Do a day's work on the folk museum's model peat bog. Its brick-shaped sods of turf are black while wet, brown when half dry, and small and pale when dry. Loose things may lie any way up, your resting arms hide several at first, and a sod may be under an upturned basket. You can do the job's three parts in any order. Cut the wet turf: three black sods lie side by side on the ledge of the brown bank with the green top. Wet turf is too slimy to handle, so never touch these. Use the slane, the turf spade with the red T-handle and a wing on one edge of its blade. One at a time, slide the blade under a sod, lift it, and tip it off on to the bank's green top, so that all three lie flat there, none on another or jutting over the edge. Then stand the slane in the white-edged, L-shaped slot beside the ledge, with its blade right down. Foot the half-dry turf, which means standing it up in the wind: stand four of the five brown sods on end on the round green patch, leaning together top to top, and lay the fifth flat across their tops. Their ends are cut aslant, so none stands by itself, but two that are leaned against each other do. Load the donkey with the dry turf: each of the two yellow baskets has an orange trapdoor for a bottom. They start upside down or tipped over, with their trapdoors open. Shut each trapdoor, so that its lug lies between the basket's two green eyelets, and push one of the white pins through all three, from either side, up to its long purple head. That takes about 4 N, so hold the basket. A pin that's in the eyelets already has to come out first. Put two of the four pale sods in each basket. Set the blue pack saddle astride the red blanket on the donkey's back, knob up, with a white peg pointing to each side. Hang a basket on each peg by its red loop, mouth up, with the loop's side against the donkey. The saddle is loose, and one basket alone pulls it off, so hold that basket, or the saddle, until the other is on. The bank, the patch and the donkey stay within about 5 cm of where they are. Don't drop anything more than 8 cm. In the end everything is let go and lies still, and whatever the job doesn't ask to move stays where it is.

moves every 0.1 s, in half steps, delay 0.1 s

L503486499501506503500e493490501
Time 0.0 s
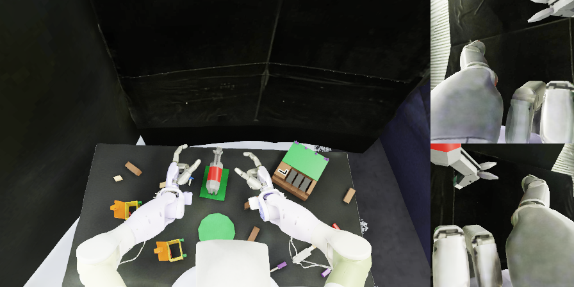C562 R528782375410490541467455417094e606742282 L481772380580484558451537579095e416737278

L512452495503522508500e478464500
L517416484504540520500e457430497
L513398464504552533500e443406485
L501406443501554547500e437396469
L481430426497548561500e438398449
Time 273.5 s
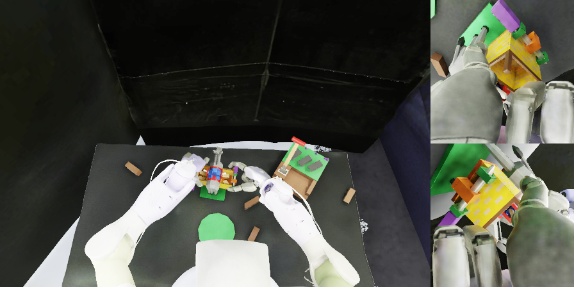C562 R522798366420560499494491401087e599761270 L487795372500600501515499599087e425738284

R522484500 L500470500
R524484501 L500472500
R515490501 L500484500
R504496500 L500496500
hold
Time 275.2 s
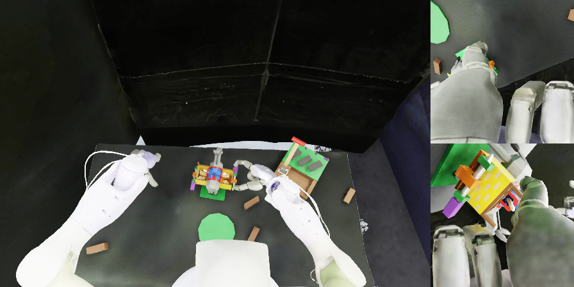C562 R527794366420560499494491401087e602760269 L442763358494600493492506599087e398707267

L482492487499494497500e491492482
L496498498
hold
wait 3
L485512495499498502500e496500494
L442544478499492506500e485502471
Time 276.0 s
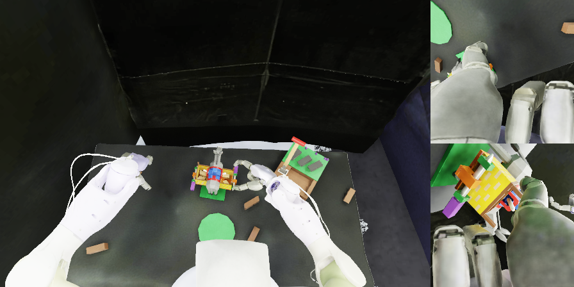C562 R527794366420560499494491401087e602760269 L437762355496600492488508599087e395704260

L392580452498484508500e473504442
L357610419496480509500e467506417
L347628385494478508500e469508400
L360632353493480505500e475508392
L386624337493482501500e484508392
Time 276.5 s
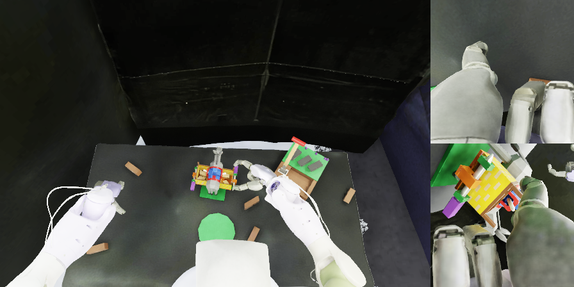C562 R527794366420560499494491401087e602760269 L405788334490599487472510596087e389706243

L419608342493484496500e492508403
L453584365493488496500e499504426
L480546419495494496500e501506452
L494512477e501506480
hold
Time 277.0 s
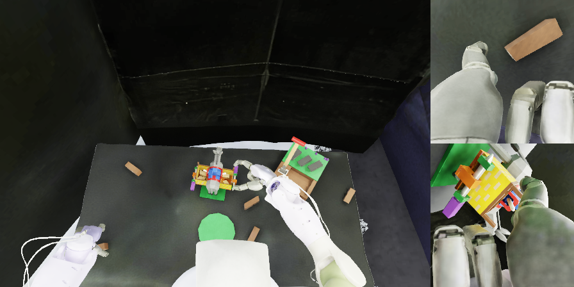C562 R527794366420560499494491401088e602760269 L390810302494598481463516591088e387707223

hold
hold
hold
R496490498502496496500e504494506
R487462496511484487500e511476519
R482430491519470474500e522452533
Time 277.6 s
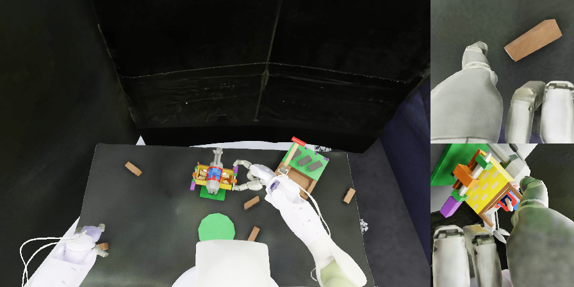C562 R526792366421562497497492400088e603757270 L390810302494598481463515592088e387708223

R486412484525462463500e530430539
R498410477526460457500e535416537
R517420470524462452500e537410529
R535432470522470451500e538412519
R542448474518478455500e532422507
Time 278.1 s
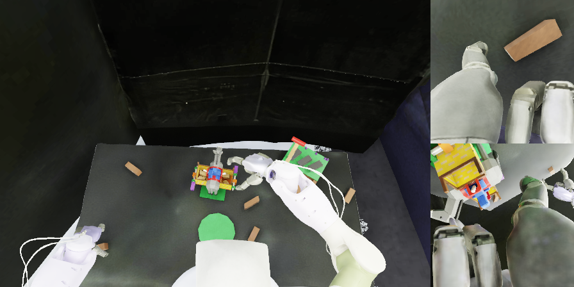C562 R526772359453588490532507405088e611739279 L390810302494598481463515592088e387708223

R541462480513484464500e524440501
R529478487508492479500e514464498
R511492496504498493500e505486498
hold
hold
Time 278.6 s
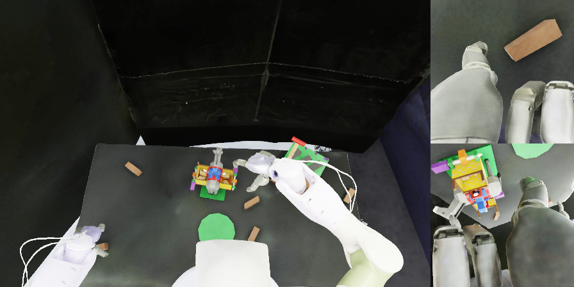C562 R532765355473596494542506410088e616728279 L390810302494598481463515592088e387708223

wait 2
R499504497501498498500e499498502
R494516490502496492500e498496504
R487532480503494486500e497494505
R484548470506490478500e496490507
R484560461510486476500e496486509
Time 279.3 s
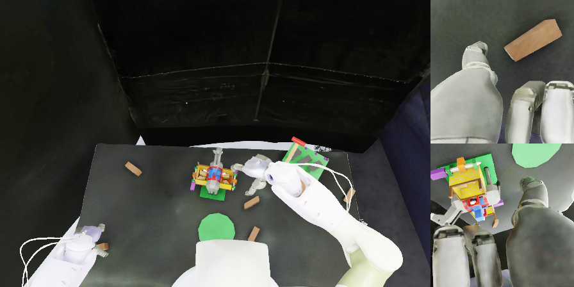C562 R531770352482598495546504411088e615727280 L390810302494598481463515592088e387708223

R487568454511484472500e496484509
R492572447511482470500e495482511
R496574440512480470500e493480510
R503574435514478471500e495478511
R512570430511478472500e496476509
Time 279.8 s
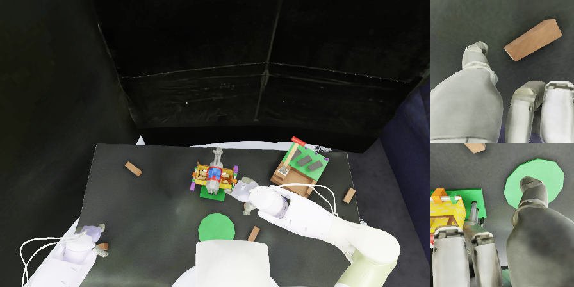C562 R529790338509599506560499420088e614722282 L390810302494598481463515592088e387708223

R519564429511478474500e496476509
R524558429511478477500e496476507
R527548431509478482500e497478505
R527540435505480485500e498478504
R527532444504484487500e496482505
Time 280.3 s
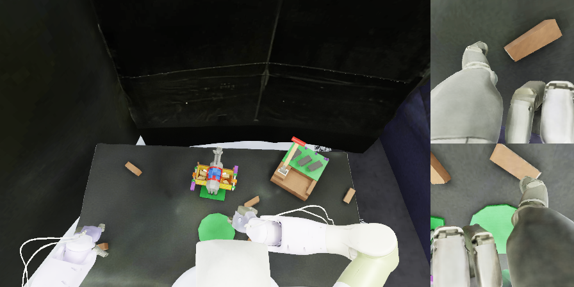C562 R535806319527594518574491434088e613716284 L390810302494598481463515592088e387708223

R523524453504488491500e496484503
R517516466503492495500e499488502
R510508480502494496500e499494502
R504502493e500498500
hold
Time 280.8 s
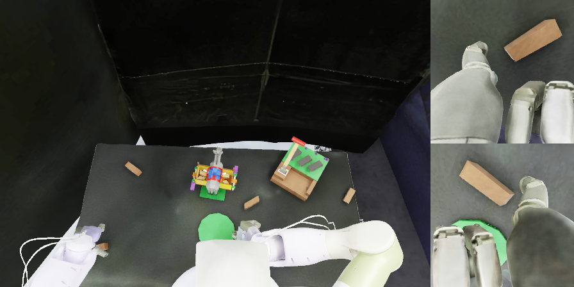C562 R540811310532592524579488440088e613713285 L390810302494598481463515592088e387708223

hold
hold
hold
R503506504500502500460 L500506500500500500460
R506512505500502500460 L499512497500498500460
R509512504498502499475 L499514497500498500475
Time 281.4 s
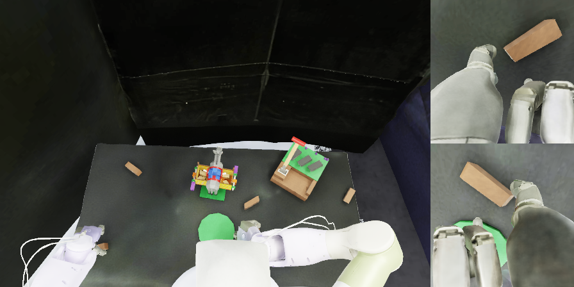C562 R540811310532592524579488440056e613713285 L390810302494598481463515592056e387708223

R507510504498500499494 L499512497500500500495
R505510503 L499512497
R504510502 L499510497
R502510501 L501510498
R502508501 L499508497
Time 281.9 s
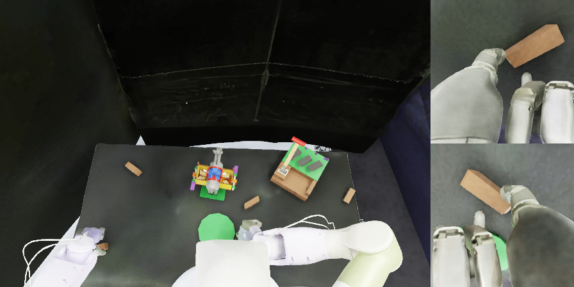C562 R542814311532592523579487440040e613714285 L390813302494598481463515592041e387708225

R502508501 L499508497
R502508501 L499508497
R502506501 L500506500
R502506501 L500506500
R502506501 L499506497
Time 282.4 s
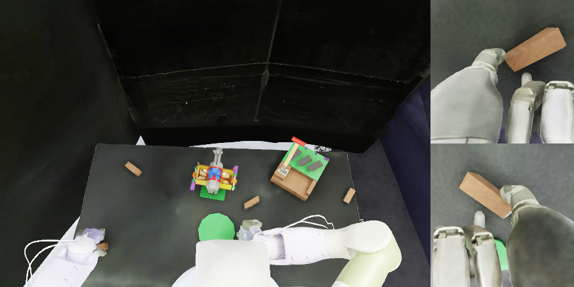C562 R542816312532592523579487440040e612715285 L390815301494598481463515592041e387708227

R502506501 L499506497
R502506501 L499508497
R503508499 L501508498
R503508499 L501506498
R502508501 L498506499
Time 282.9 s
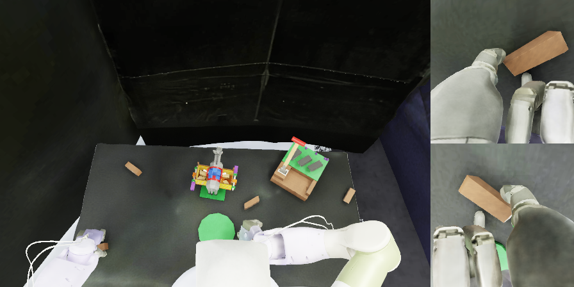C562 R543817312532592523579487440040e612715285 L390817301494598481463515592041e387708228

R502506501 L498508499
R502504501 L501504498
hold
hold
hold
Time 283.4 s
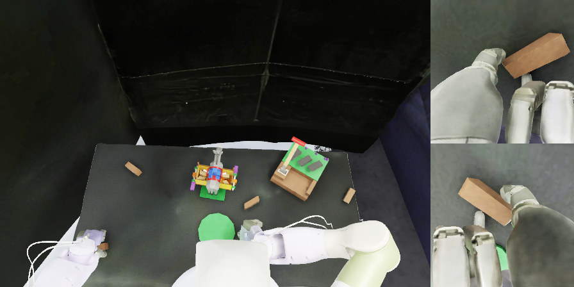C562 R543818312532592523579487440040e612716285 L390818301494598481463515592041e387708229

hold
R498500499500500500467 L500500500499498502467
R500500500500500500467 L500500500499500502467
R500500500500500500488 L500500500500500500488
R501500498500500500488 L500500500500500500488
R500500500500502500488 L500500500500500500488
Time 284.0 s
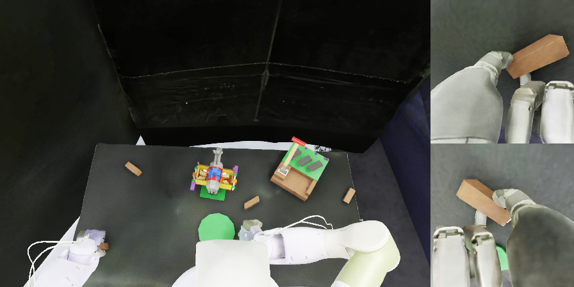C562 R543818312532592523579488440021e612715285 L390818301494598481462515591022e387708229

R500488500 L500488500
R500476500 L500476500
R502472501 L499472502
R502472501 L500472500
R499470502 L500472500
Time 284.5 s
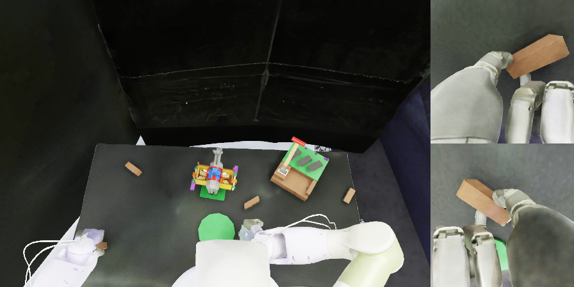C562 R543814312532592523578487439021e613713284 L390813301494598481462515591022e387708225

R499470502 L498472499
R499470502 L498472499
R499474502 L500476500
R500488500 L499488502
hold
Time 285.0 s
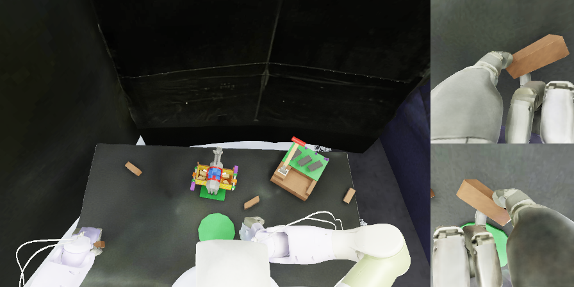C562 R543807312532592523578487439021e616710282 L390807301494598481462515591022e387708219

hold
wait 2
L525496508505500494490e499498502
L590488526513500478490e499494511
L660476536520500459490e498492521
L699464531521496448490e498494528
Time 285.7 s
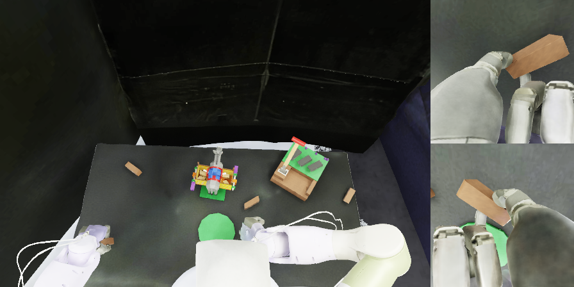C562 R543807312532592523578487439021e616710282 L403804305506599488464513592022e387707220

L699458513516490445490e498496528
L665460501508488453490e499500524
L601474494502490470490e498500517
L538488496501496489490e499500506
L505500498
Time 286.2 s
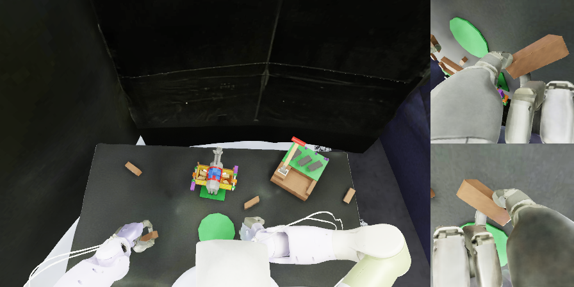C562 R543807312532592523578487439021e616710282 L443795307544590500463518591022e387707226

hold
hold
hold
L505502503501500498490e500500504
L522508511504502495490e499506524
L548516519507506490490e500516549
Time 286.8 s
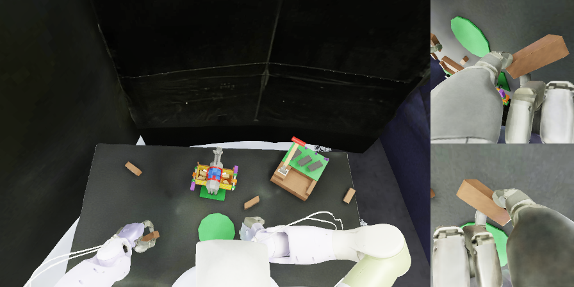C562 R543807312532592523578487439021e616710282 L444796308544590501463517591022e387708228

L577526525510508485490e504530569
L602530523511506478490e510548579
L626532515510502471490e519568579
L637526507510498465490e528582570
L637520498509494460490e535592555
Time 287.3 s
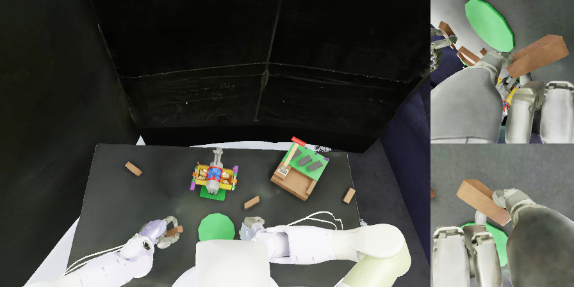C562 R543807312532592523578487439021e616710282 L469802314561579509469514594022e390719245

L624514496506490461490e540594537
L606508494502488463490e539586521
L578502491501488471490e531566509
L546500493499492484490e521540502
L517500497501496494490e509516500
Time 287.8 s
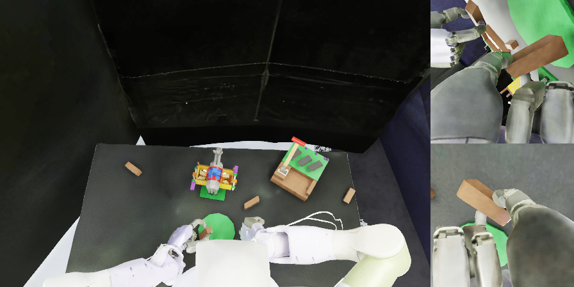C562 R543807312532592523578487439021e616710282 L495804313581556518465520592022e398739253

hold
hold
hold
hold
R493502501496502505490e503506499
R475510501482512518490e505526494
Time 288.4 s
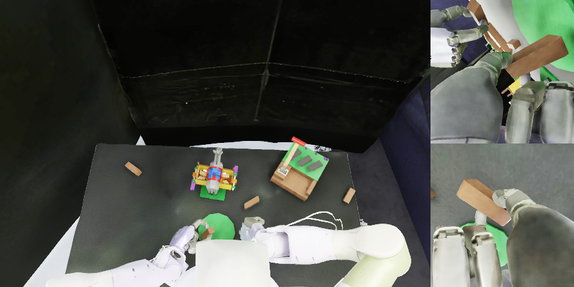C562 R543807312532592522578488439021e616711281 L497804313581555520464520591022e399740253

R457516501468524533490e511546487
R447512508460530545490e513558482
R451502518461532548490e513556478
R465494525470528543490e511546477
R482494518481518529490e509528482
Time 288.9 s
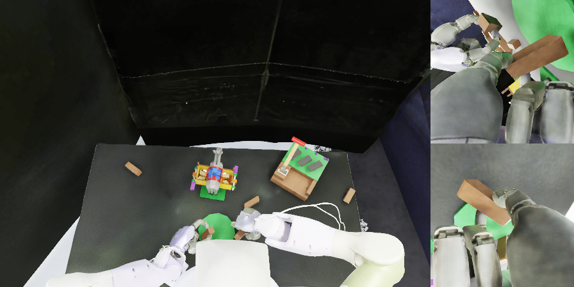C562 R531808315499599490566493425021e618722278 L497804313581555520464520591022e399740253

R496498507493508510490e504512493
hold
hold
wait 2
R491502500495502506490e497506501
R473506500481510520490e493524501
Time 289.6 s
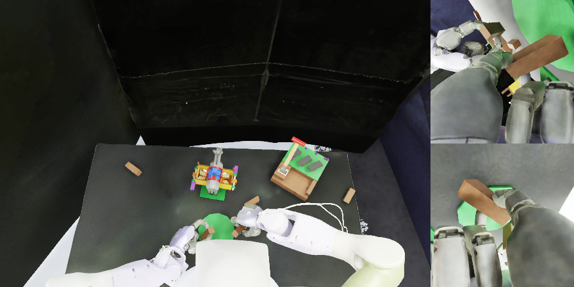C562 R530808317489598484561494421021e619726276 L497804313581555520464520591022e399740253

R454508502468520533490e487544498
R446506509461528543490e485558495
R449502517461532548490e486560488
R463502522468530542490e486552487
R480502517481520526490e492532489
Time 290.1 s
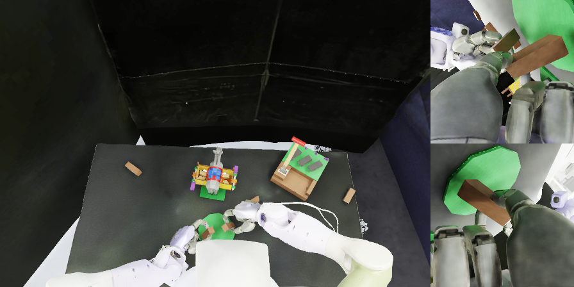C562 R518809320451579464545488412021e616737275 L497804313581555520464520591022e399740253

R493500505493508510490e498512495
hold
hold
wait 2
R496502498 L502504501
R495504497502502501490 L505506503
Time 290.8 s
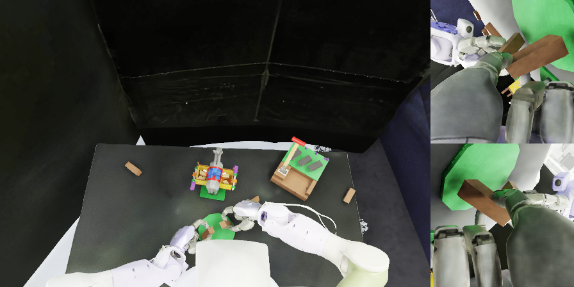C562 R517809322443573463541486410021e615740274 L497804313581555520464520591022e399741253

R495506497 L505504503499498502490
R495506496 L505504503
R495506497501502498490 L505504503
R496504498 L505506503
R495504497 L504506502
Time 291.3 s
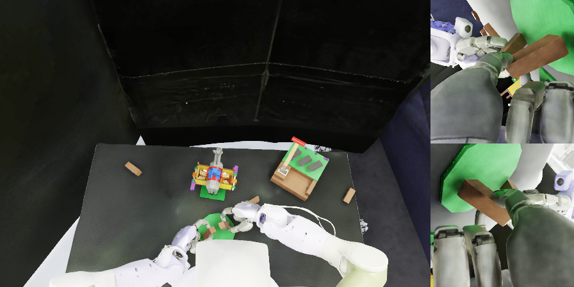C562 R516810321442573464539487409021e615741274 L498805314581555520464520591022e401742254

R495506497 L504504502499498502490e504512491
R497506496503500499490 L504504502e504514491
R496506498 L504508500
R496506498 L504508502
R495504497 L505506503
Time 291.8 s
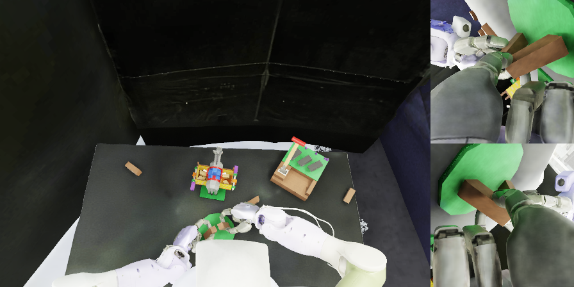C562 R514811321442574465539488409021e614742274 L499807314580556521462520591022e402744253

R496504498 L504504502
hold
hold
hold
hold
R500500500500502500522 L500500500500500500521
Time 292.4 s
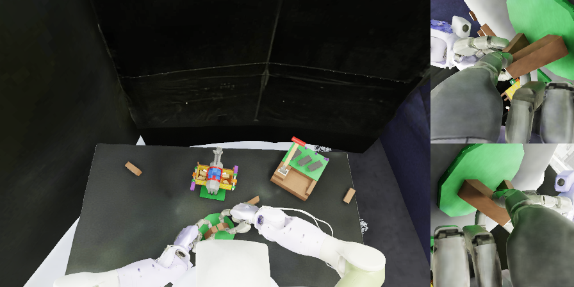C562 R514812320443574465539488409021e614742274 L500807315580556521462520591022e402745253

R500500500500502500522 L500500500500500500521
R501500498500500500514 L500500500500500500514
hold
hold
hold
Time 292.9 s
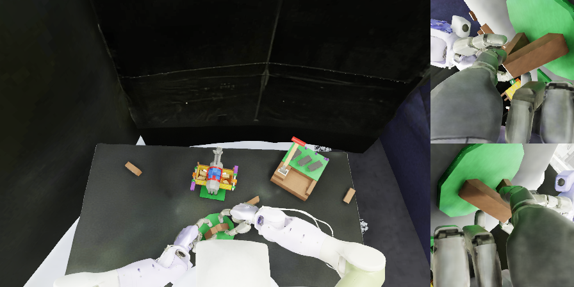C562 R514812320442574466539488409037e614742274 L500807315580556521462520591037e402745253

hold
R505490504 L494490499
R508478506 L486480497
R509474509 L480478499
R512476508 L480478499
R512474508 L482478500
R506484505 L489488499
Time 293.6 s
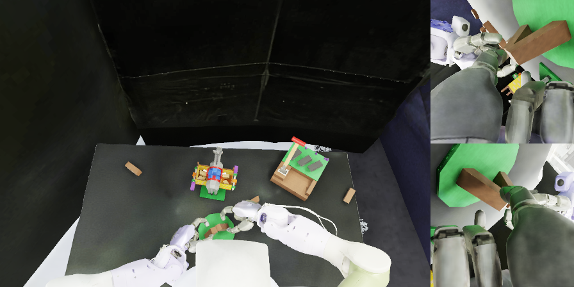C562 R516807322442574466539488409037e616740273 L496802314580556521463520591037e399741252

R501496503 L496498500
hold
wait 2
L499498506503502504500e501498503
L494492526513512511500e500492509
L484486550525522521500e498482517
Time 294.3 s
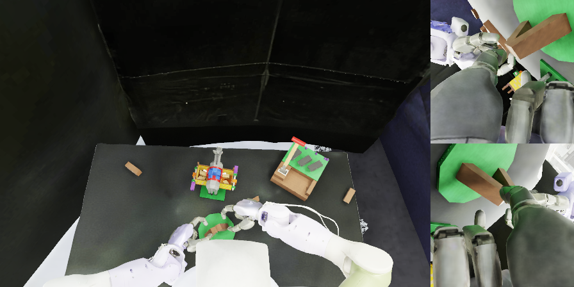C562 R517805322442574466538488409037e617739273 L495801315579557520464517592037e398739252

L471480573535532533500e497472523
L457476588539538544500e496464527
L436472602538538554500e495458529
L414468612534536563500e496454527
L387462616529530568500e495450524
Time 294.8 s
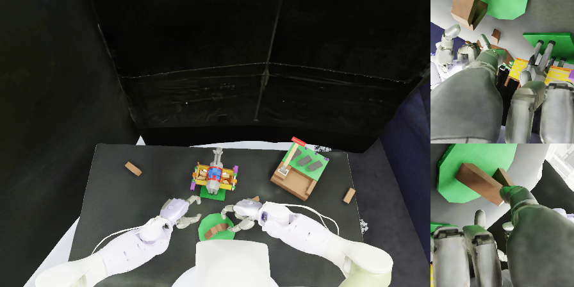C562 R517805322442574466538488409037e617739273 L483796337558579519498479598037e397731258

L365452616524520570500e495448520
L348438610517510571500e497448516
L341426596510502565500e497452512
L346422578505494554500e496458507
L365426556501488543500e498464504
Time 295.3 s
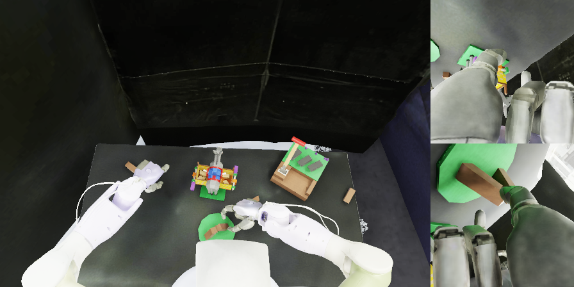C562 R517805322442574466538488409037e617739273 L445781365504596527527473592037e396718262

L399438537500488531500e499472502
L441460520500492518500e499484502
L479484507502498505500e498494499
L496498503
L500500500
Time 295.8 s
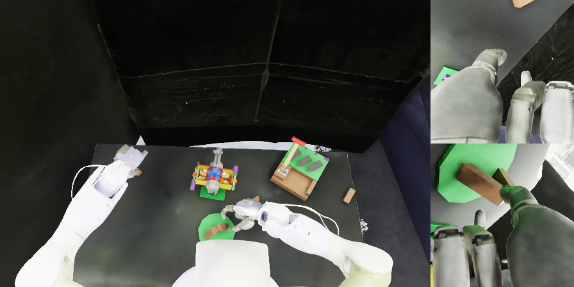C562 R517805322442574466538488409037e617739273 L427770372483595527525477594037e396713263

hold
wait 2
L499508502e503500504
L500530504498500504500e507502512
L500558509497500510500e514506525
L500582509498502513500e522510533
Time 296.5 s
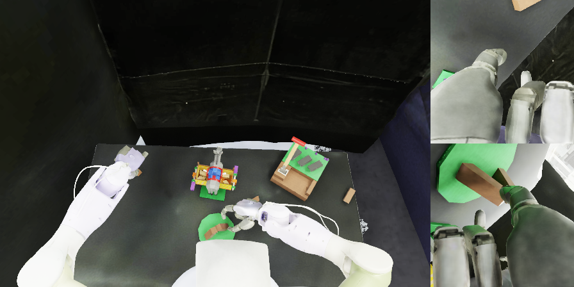C562 R517805322442574466538488409037e617739273 L426775372481595526526479594037e397713265

L496598509498504517500e527510540
L489604508498506521500e535510546
L487600509501510525500e541510549
L479588510505512527500e543510548
L475572514507514530500e545508544
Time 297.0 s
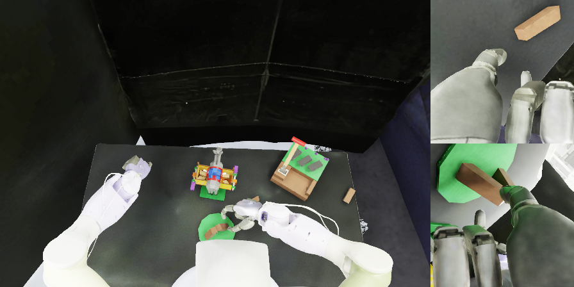C562 R517805322442574466538488409037e617739273 L423802374465589528534485593037e405716275

L473554518509516531500e546508543
L476536522511518528500e544506537
L479518525510518525500e540504531
L485504526510518521500e534502526
L493498523508514515500e527502518
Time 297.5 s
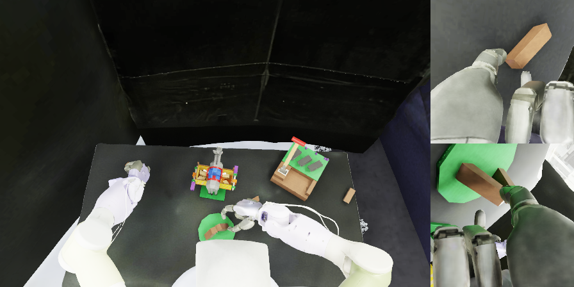C562 R517805322442574466538488409037e617739273 L415813380448575541551488585037e416717285

L497496514506508510500e517502511
L502498505e506500505
hold
hold
hold
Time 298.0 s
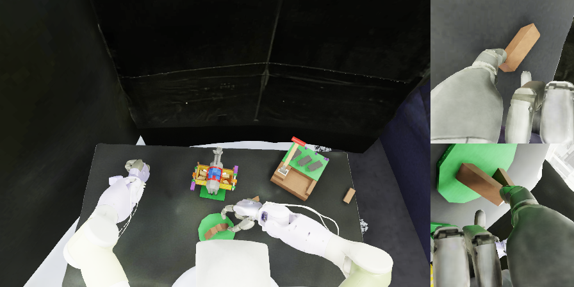C562 R517805322442574466538488409037e617738273 L414812382446570547556488582037e419718287

hold
R512498508504500497500e503494499
R543494530512498493500e512478499
R583488558522496486500e521458497
R620476581528496480500e529444492
R652462590532496476500e536434482
R675448588534496472500e536432471
